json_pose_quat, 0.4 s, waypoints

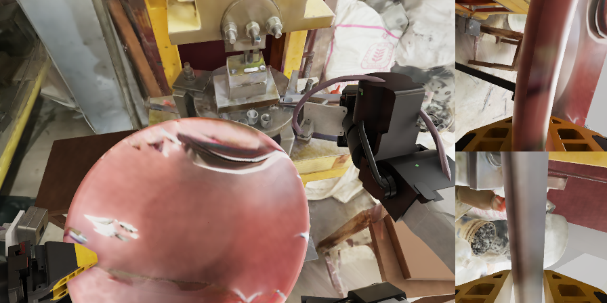R 348 -242 980, 92 -14 -37, 38 10 92, 21. L 35 186 947, 44 -75 -50, 30 -41 86, 14. Camera -34 -43 1351, 56 8 -82, 7 -100 -4
{"right": {"position": [0.348, -0.242, 0.980], "rotation": [0.455, 0.584, 0.585, 0.331], "gripper": 0.021}, "left": {"position": [0.035, 0.186, 0.947], "rotation": [0.484, 0.831, 0.247, 0.118], "gripper": 0.014}}

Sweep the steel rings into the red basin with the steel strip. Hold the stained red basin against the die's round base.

{"right": {"position": [0.358, -0.237, 0.972], "rotation": [0.476, 0.598, 0.564, 0.313], "gripper": 0.000}, "left": {"position": [0.048, 0.142, 0.912], "rotation": [0.477, 0.860, 0.158, 0.091], "gripper": 0.000}}
